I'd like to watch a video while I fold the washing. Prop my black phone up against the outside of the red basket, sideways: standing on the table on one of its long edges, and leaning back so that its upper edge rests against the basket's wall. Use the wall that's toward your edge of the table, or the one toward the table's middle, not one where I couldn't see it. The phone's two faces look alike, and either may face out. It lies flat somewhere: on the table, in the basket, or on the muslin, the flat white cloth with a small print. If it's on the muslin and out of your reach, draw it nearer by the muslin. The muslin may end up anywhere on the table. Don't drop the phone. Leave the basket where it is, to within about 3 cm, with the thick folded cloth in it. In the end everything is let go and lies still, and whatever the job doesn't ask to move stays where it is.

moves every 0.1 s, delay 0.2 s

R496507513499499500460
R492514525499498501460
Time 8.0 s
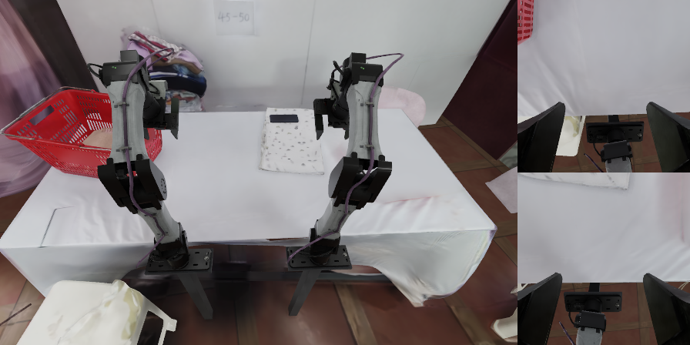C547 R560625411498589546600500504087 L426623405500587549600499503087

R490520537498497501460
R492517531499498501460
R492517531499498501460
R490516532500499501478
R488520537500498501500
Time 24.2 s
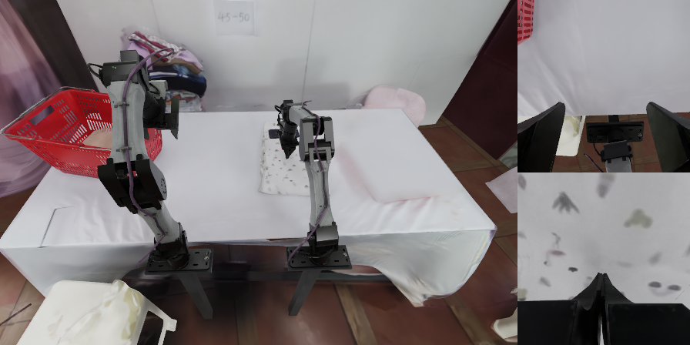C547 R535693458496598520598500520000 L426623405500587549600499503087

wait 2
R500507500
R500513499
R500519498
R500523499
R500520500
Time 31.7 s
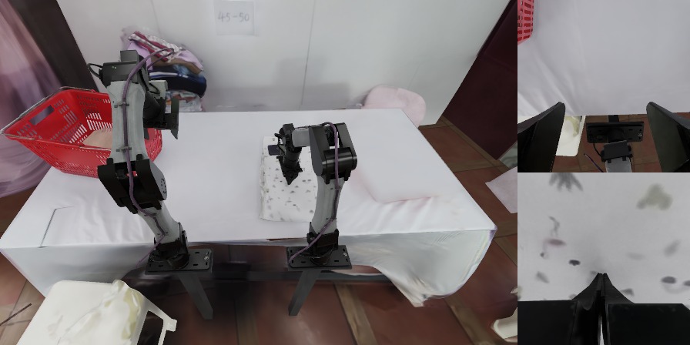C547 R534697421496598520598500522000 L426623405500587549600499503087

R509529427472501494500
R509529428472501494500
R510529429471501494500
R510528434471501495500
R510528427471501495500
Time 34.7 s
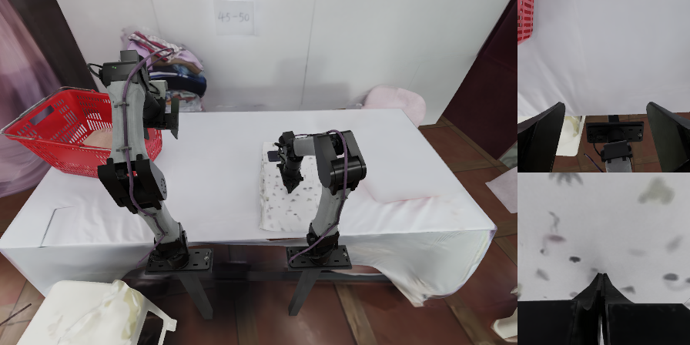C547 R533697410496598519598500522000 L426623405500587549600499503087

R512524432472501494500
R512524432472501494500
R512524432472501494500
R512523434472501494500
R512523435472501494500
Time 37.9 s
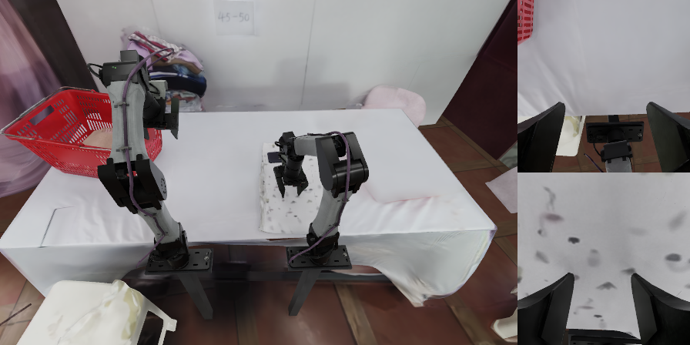C547 R534692405497599512599501517079 L426623405500587549600499503087

R497468527501528504500
R497476530500529504500
R495479533500529504500
R494481538501529504500
R494482542502529504500
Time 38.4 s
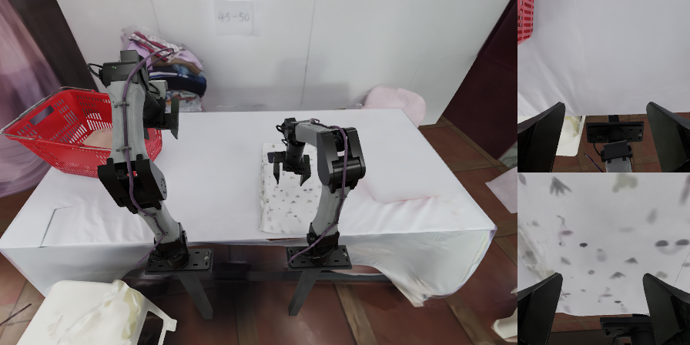C547 R533684413498599510599503487086 L426623405500587549600499503087

R494484546503530504500
R495486547503530504500
R496488548503530504500
R497489549504530504500
R498490550504530505500
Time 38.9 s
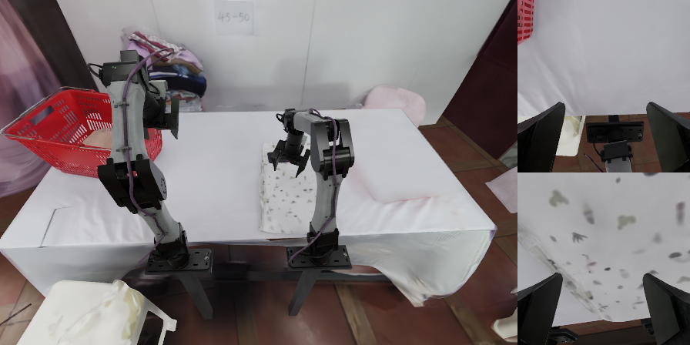C547 R531684428498600509589505455086 L426623405500587549600499503087

R498490549504530505500
R499490549504530505500
R499491547504529505500
R500491544504529505500
R501490540504528504500
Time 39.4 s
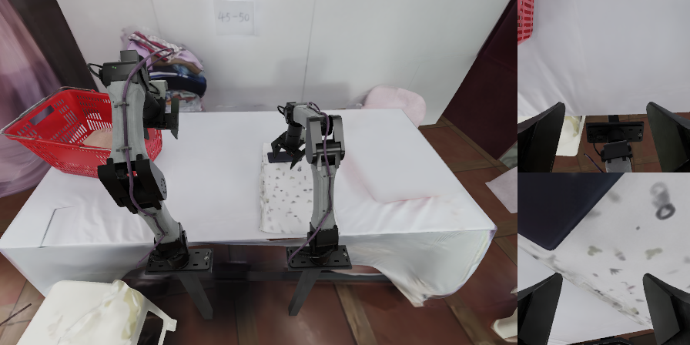C547 R530686444497599510569509428086 L426623405500587549600499503087

R501489531504522503500
R501488527503521503500
R502488524503519503500
R503488525503519503500
R503488521503515502500
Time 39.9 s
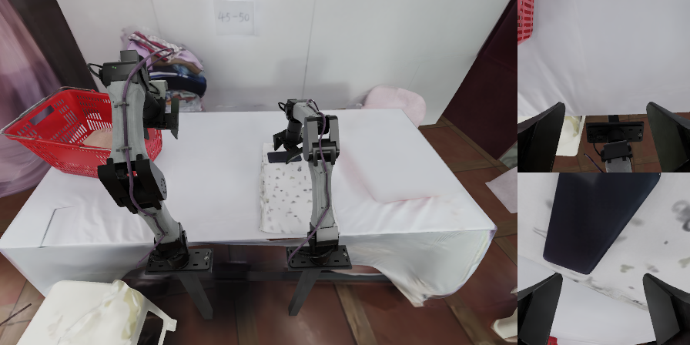C547 R529687454497599510548511413086 L426623405500587549600499503087

R503488519502515502500
R502488518502516502500
R503489519502518502500
R504489516502515502500
R504490515500519502500
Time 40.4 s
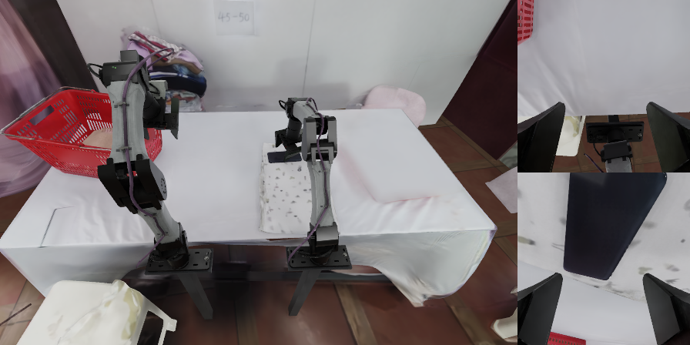C547 R529688458497600509533510406086 L426623405500587549600499503087

R504490514499522503500
R503489513499518502500
R503489510500513502500
R503488508502508501500
R503488508503505501500
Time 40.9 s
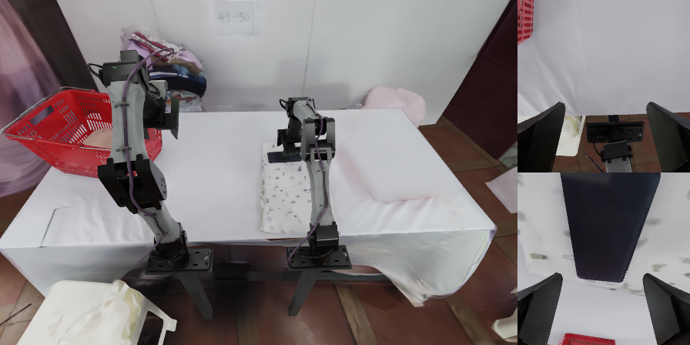C547 R530689460497600506515506401086 L426623405500587549600499503087

R503488508503504500500
R503488508503503500500
R503489508503502500500
R503493505
R502498502
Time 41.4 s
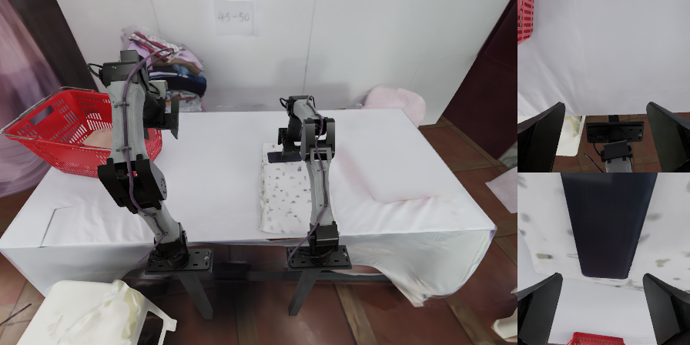C547 R530686462496600507511508401086 L426623405500587549600499503087

hold
hold
hold
hold
hold
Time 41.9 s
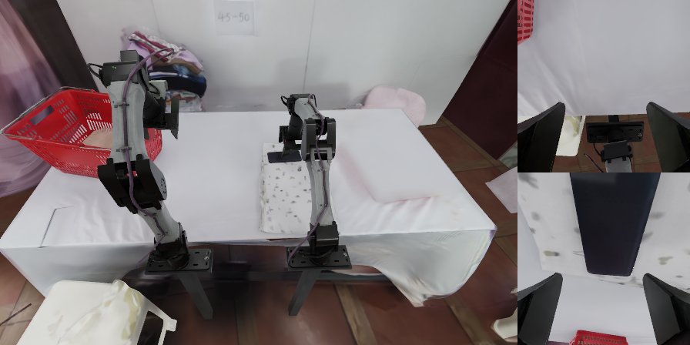C547 R530685462496600508510508401086 L426623405500587549600499503087

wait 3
R500502500
R501505499
R502507499499500500500
R503510499
R503513498498500499500
R504514498
R505516498
R506517498498500499500
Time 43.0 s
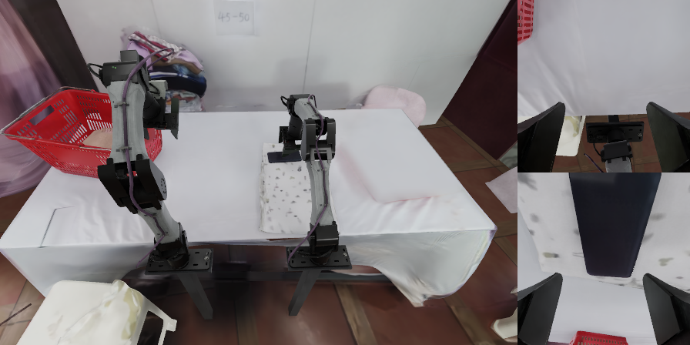C547 R530687462496600507510507401086 L426623405500587549600499503087

R506516499
R505516500498500498500
R505517499
R505517499
R505515499499500498500
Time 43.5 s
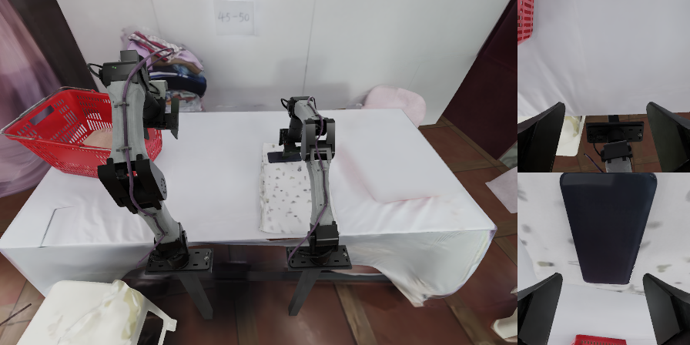C547 R531690461497600504510504401086 L426623405500587549600499503087

R505515499498500498500
R505516499
R505517499
R505515499498500498500
R505512500
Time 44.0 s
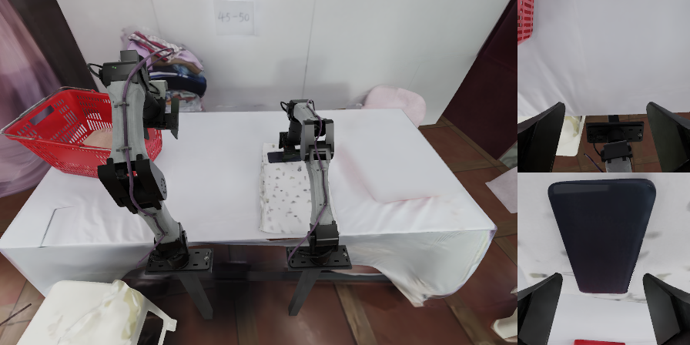C547 R531694461497600501510501400086 L426623405500587549600499503087

R505514499
R505512499
R505508500
R505508500
R505507500
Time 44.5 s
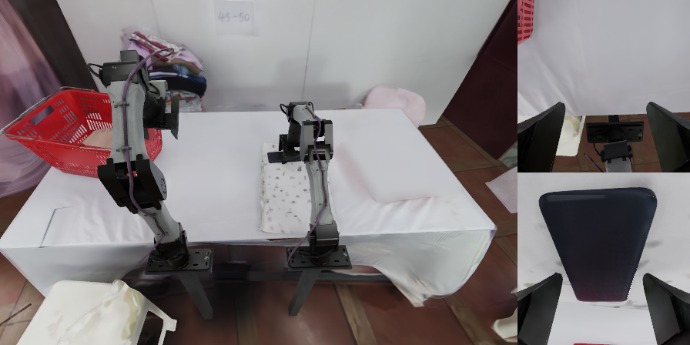C547 R531696460497600500510500400086 L426623405500587549600499503087

R505507499
R505507499
R505507499
R505504499
R505502499
R500500500500500500500
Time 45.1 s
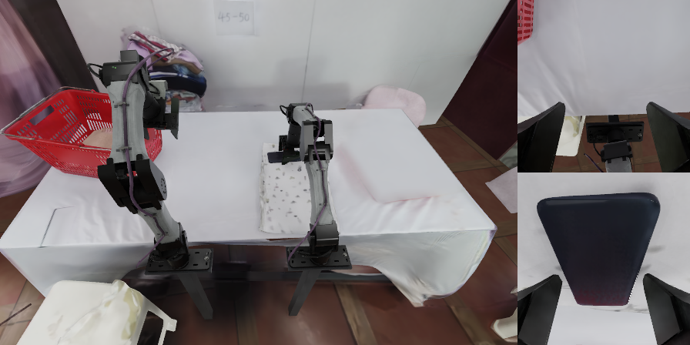C547 R531698460497600500510500400086 L426623405500587549600499503087

hold
R500499500
R500498500
R500497500
R500496500
R500495500
R500494500
R500493500
R500492500
R500492500
R500493500500500500460
R500493500500500500460
R500494500500500500460
R500494500500500500460
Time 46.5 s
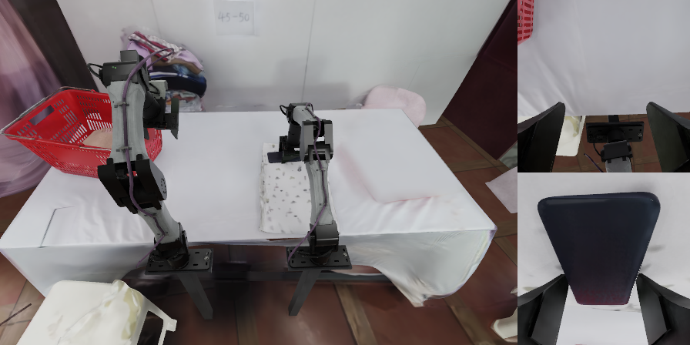C547 R531697460497600500510500400068 L426623405500587549600499503087

R500494500500500500460
R500495500500500500460
R500495500
R500496500
R499497500
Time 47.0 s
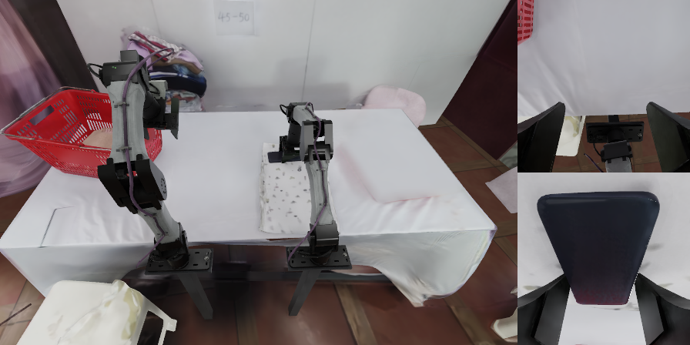C547 R531696460498600499510500400068 L426623405500587549600499503087

hold
hold
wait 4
R499489501501499501490 L509508507502501494477
R498480500 L517517514503501488477
R492471499503496505490 L525524519505502482486
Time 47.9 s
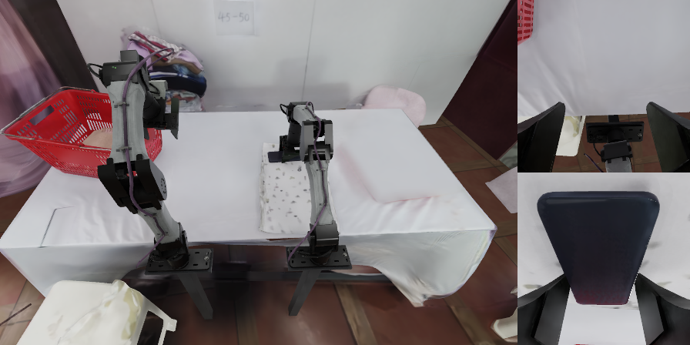C547 R531696460498600499510499400068 L426624405500587548600499503079

R486468496505494508490 L530522523508502479500
R474468491506490512490 L531516524511502478500
R463462488509488515490 L532511524513502478500
R463463492510488514490 L526505520512501482500
R456466495512488515490 L524503518511501483500
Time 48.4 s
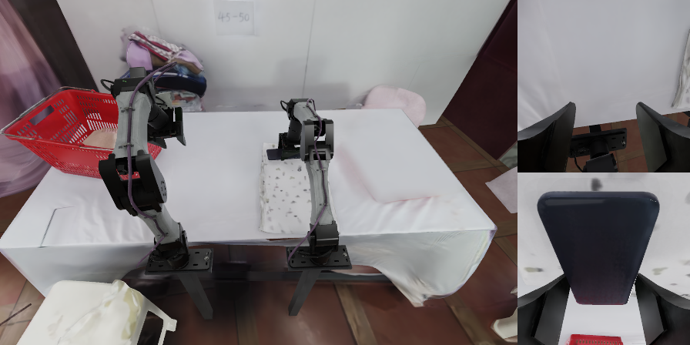C547 R529690458492600500514501401068 L434637411519586548597478501065

R450470495512487516490 L523503518510502484500
R448475492511487516490 L524505515509502484500
R446473491512486517490 L524507514509502483500
R446470492513486518490 L524506513509502482500
R446468492513487519490 L524505512509503482500
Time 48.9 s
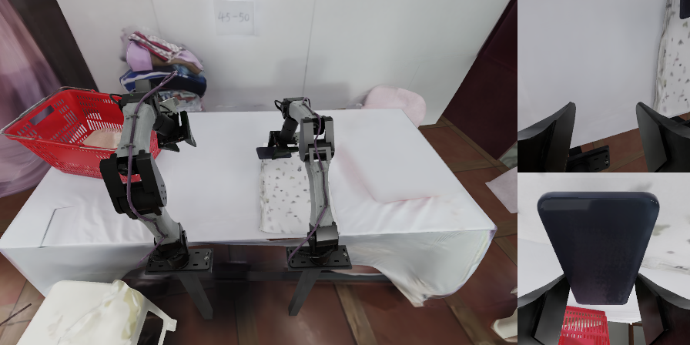C547 R514685453478597503525508404068 L440644415533579553592462500065

R446466491514487519490 L524503513509503482500
R446466490514487520490 L524503512509504482500
R448466489514487520490 L523502511509503483500
R447464489514487520490 L524501511508504482500
R448464489515487521490 L523500512508504482500
